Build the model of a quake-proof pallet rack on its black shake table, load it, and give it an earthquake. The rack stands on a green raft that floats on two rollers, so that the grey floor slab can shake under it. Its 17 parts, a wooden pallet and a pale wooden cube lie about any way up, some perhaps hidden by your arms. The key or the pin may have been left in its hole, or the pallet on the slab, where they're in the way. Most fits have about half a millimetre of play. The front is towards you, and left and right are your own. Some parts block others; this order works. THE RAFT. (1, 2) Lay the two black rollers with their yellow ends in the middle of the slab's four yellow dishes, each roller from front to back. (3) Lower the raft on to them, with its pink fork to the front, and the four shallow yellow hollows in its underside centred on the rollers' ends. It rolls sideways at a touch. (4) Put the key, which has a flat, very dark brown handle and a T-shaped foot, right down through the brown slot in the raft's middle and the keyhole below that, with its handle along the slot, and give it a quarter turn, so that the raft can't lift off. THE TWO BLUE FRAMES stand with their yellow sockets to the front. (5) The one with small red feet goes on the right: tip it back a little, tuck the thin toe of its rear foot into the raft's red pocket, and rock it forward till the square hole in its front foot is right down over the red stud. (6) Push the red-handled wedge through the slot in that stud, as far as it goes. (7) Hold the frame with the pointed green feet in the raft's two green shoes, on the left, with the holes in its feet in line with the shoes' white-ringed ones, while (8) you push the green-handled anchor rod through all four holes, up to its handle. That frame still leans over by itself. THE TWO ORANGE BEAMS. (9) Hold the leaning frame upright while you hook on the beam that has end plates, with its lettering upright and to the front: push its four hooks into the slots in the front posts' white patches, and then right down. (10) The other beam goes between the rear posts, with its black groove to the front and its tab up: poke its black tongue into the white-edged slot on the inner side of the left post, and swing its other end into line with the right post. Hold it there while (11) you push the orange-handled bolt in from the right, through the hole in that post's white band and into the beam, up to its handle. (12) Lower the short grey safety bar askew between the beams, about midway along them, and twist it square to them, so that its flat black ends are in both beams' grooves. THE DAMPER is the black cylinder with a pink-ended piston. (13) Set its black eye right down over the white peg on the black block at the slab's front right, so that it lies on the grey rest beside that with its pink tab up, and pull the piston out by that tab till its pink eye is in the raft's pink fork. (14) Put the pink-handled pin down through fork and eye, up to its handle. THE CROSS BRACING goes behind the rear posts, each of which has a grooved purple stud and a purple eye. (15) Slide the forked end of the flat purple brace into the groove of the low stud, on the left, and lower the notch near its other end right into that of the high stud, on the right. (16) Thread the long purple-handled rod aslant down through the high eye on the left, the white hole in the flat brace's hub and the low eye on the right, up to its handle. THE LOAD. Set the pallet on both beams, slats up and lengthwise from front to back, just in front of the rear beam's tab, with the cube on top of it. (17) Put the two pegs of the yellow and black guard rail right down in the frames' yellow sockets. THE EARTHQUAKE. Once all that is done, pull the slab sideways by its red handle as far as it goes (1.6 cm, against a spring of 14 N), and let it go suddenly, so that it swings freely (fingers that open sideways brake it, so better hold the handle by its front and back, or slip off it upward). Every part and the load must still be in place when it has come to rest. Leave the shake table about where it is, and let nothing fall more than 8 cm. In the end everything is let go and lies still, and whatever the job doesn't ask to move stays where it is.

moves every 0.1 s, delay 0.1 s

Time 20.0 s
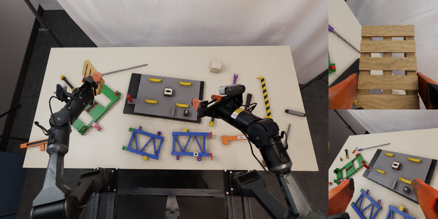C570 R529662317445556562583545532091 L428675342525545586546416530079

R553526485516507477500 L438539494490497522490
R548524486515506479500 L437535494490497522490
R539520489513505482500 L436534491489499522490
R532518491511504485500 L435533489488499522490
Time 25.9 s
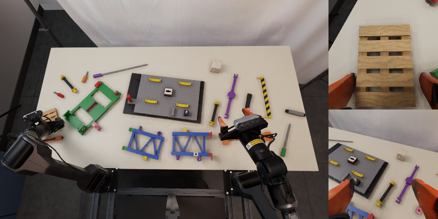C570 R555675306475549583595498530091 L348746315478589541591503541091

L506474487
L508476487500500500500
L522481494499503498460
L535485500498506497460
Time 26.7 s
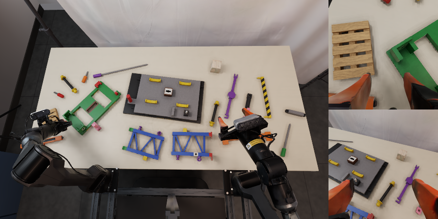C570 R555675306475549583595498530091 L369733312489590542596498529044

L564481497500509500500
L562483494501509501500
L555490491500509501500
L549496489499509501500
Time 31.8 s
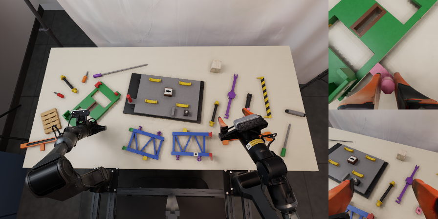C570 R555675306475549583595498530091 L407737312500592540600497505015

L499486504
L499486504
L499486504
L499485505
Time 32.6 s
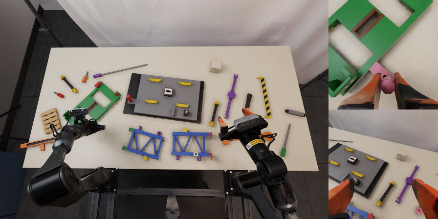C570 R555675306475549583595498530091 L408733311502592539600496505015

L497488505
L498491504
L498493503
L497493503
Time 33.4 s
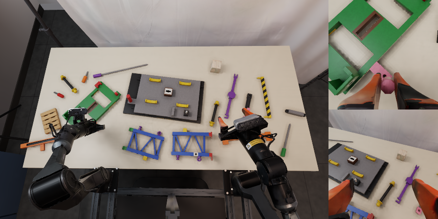C570 R555675306475549583595498530091 L408731311502592540600496504015

L497495504
L498496503
L498497502
hold
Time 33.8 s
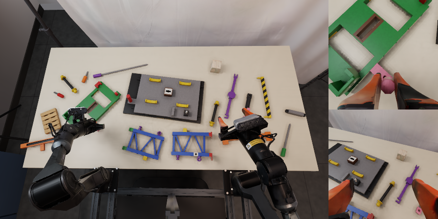C570 R555675306475549583595498530091 L407730312502591541600497504015

hold
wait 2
L500493500500499500490
L499486501
L501491499498493495490
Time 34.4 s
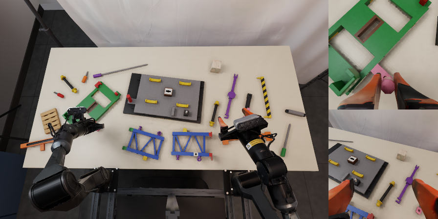C570 R555675306475549583595498530091 L407728312501591541600496505015

L504499496495488490490
L510510492491479482490
L514517491489473477490
L519522489486467472490
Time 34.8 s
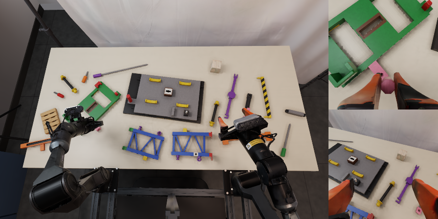C570 R555675306475549583595498530091 L409727311506593537597486519015

L522524488485463469490
L523522488483460468490
L524520489483460469490
L524517490482459470490
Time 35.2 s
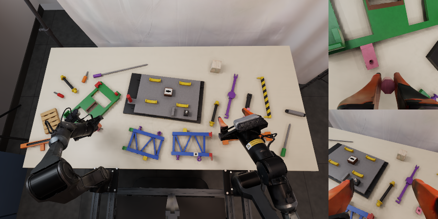C570 R555675306475549583595498530091 L414732309522593529573465559015

L523515491482459470490
L521512491481459470490
L520510491481459471490
L520508491480460471490
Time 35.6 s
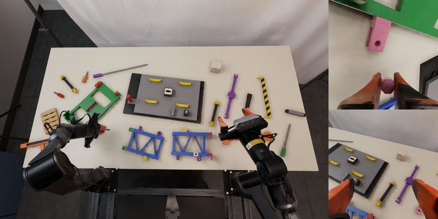C570 R555675306475549583595498530091 L420736308538589526526463589015

L520507490480460471490
L518506490481463473490
L517505490482467475490
L515504491484473479490
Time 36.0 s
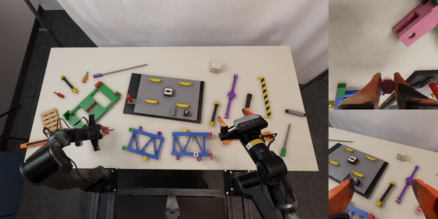C570 R555675306475549583595498530091 L424737306550582528477481595015

L513504491486477482490
L510504493491485487490
L507504495494490491490
L507504497497495494490
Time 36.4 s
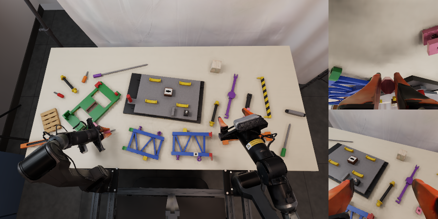C570 R555675306475549583595498530091 L425738305555577531454497589015

L507503497497498496490
L507503496498499496490
L506503496498499497490
L506503495498500497490
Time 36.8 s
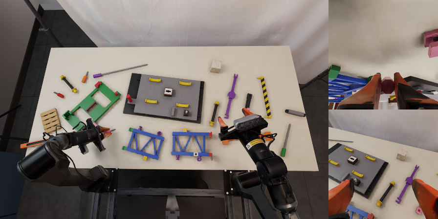C570 R555675306475549583595498530091 L425738305556576533451499587015

L506502495498500497490
L505502496
L503501498
L502500499
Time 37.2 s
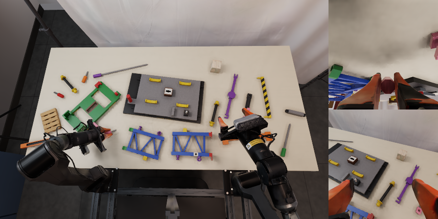C570 R555675306475549583595498530091 L426738304557576532451501587015

hold
hold
L499505500
L498510500500500502490
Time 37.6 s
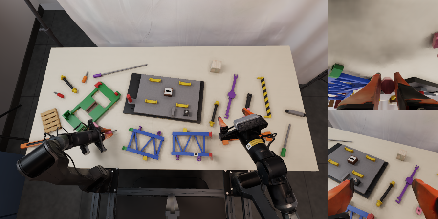C570 R555675306475549583595498530091 L427738304558575531451502587015

L498514500
L497515501
L498513501500500501490
L499510501500500500490
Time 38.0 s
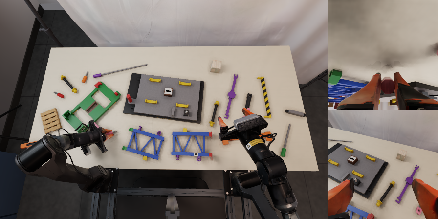C570 R555675306475549583595498530091 L427742304558575531451502587015

L499506501
L498504501
L498503500
L498502500
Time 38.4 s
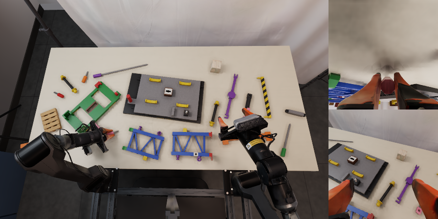C570 R555675306475549583595498530091 L428743305559574531451502587015

L497502500
L497502499
L498502500
hold
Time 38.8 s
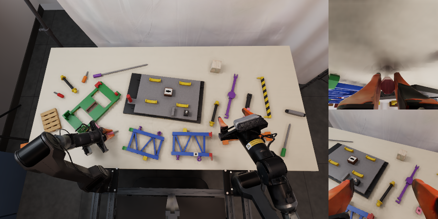C570 R555675306475549583595498530091 L427744305559575531451502587015

hold
hold
L500500500500500500514
L500500500500500500514
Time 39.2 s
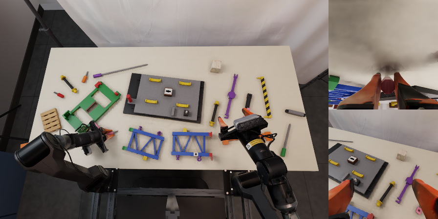C570 R555675306475549583595498530091 L427744305558575531451502587016

L500500500500500500511
hold
hold
hold
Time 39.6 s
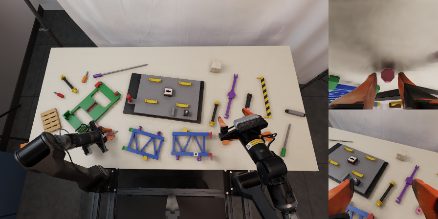C570 R555675306475549583595498530091 L427744305558575531451502587028

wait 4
L496493500501500500500
L493487500502501500500
L488481496
L486477494
L484475493501502501500
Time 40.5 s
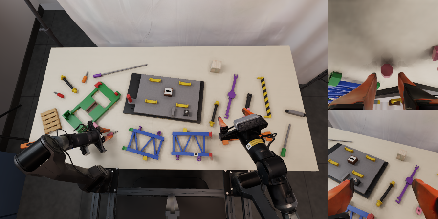C570 R555675306475549583595498530091 L425741304558575532451501587028

L484474494502503502500
L483479509508507509512
L483485523513512515512
L479490538518516522506
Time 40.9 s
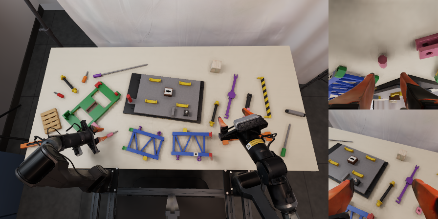C570 R555675306475549583595498530091 L420735303556576533454496589036

L475493546521519527500
L468493553522519531500
L465492555521518532500
L461492556518517533500
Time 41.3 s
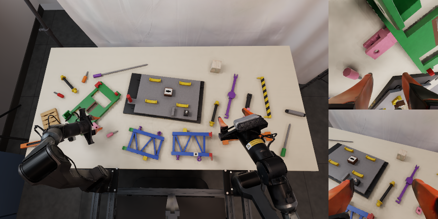C570 R555675306475549583595498530091 L412733317541582539479466592039

L459492555517515534500
L456492554515514535500
L455491553513513536500
L453491551511511537500
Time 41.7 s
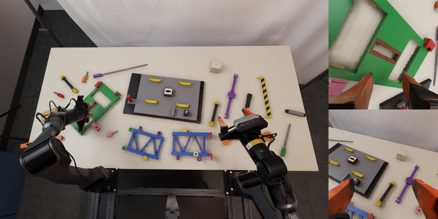C570 R555675306475549583595498530091 L402732332521585548507450586039

L452490550509510538500
L450491548507509539500
L450492547505508540500
L452494544502507541500
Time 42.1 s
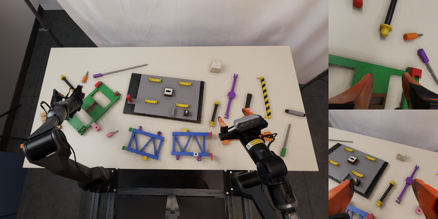C570 R555675306475549583595498530091 L386732349491583556542453578039

L453495542500506541500
L460499537498506539500
L466501533496506537500
L475503527496505531500
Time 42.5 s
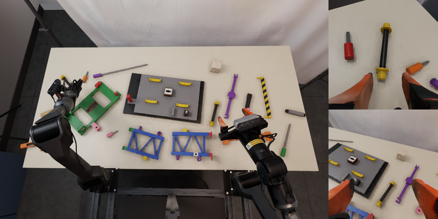C570 R555675306475549583595498530091 L372735361462574556562476574039

L482504523496504527500
L486505516497502519500
L488505510497502513500
L492500507499501508500
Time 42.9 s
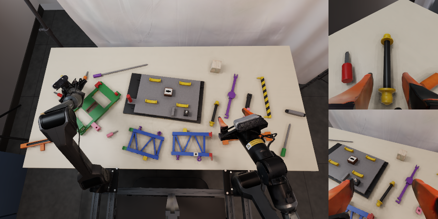C570 R555675306475549583595498530091 L367740366447566553569496573039

L494494506501501505500
L496491506502500504500
L496490506502501503500
L497490506502501503500
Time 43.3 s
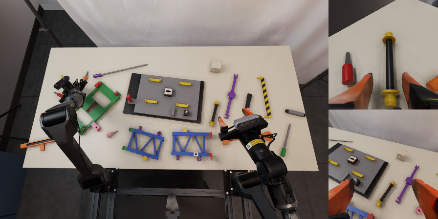C570 R555675306475549583595498530091 L365742366445566552569502572039

L497490506502500503500
L497491505502500502500
L499494504
L500496502
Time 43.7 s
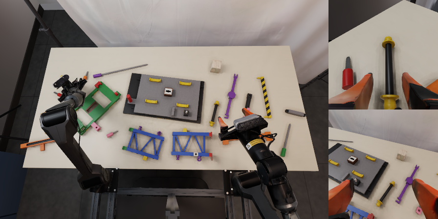C570 R555675306475549583595498530091 L365740367444564552569502572039

L500497501
L500498501
L500498500
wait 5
L495504504500500501500
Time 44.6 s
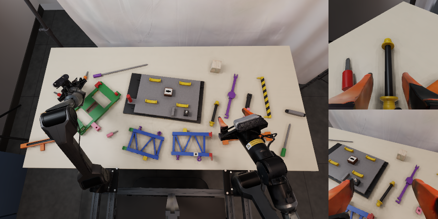C570 R555675306475549583595498530091 L364740368444563553570502572039

L489509509
L486515513500501501500
L486522513498502500500
L488521510498500500500
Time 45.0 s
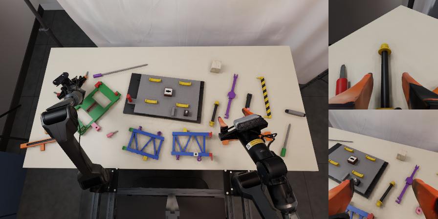C570 R555675306475549583595498530091 L363740371443562554570502571039

L490518509
L493514504
L497511500
L498510497
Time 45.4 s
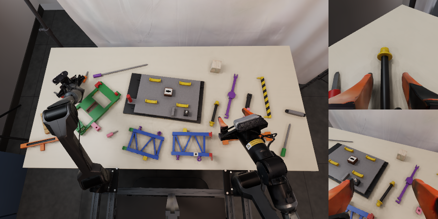C570 R555675306475549583595498530091 L359743375442561555570503571039

L498510497
L498510497499499498460
L498510497499499498460
L499508497499499498476
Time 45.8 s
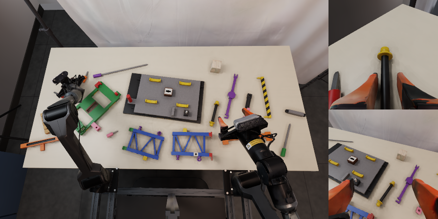C570 R555675306475549583595498530091 L359744375442561554570503571024

L500506498499500499488
L501506499499500499488
L501506498499500499488
L501505498
L501505498
L501505498
L501505498
L501504499
L501504499
L501504499
L501504499
L501492499500499499490
L501480499502499499490
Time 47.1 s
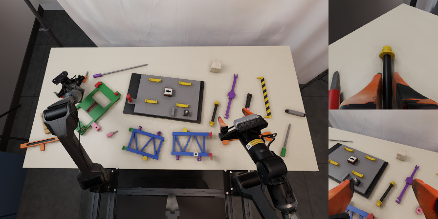C570 R555675306475549583595498530091 L359744375442561554570503571012

L503471501
L505462503
L515464504501503501490
L526467506501506502490
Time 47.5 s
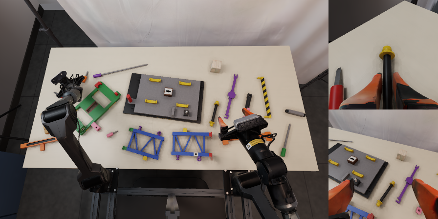C570 R555675306475549583595498530091 L360742373444565552569501572012

L547473509501511502490
L561476512502513501490
L571475513503515502490
L574472514503517503490
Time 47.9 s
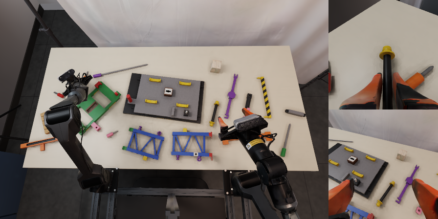C570 R555675306475549583595498530091 L375740374451567556577503564012

L575470511505517504490
L575468509506516504490
L576468506507516504490
L575465505508516504490
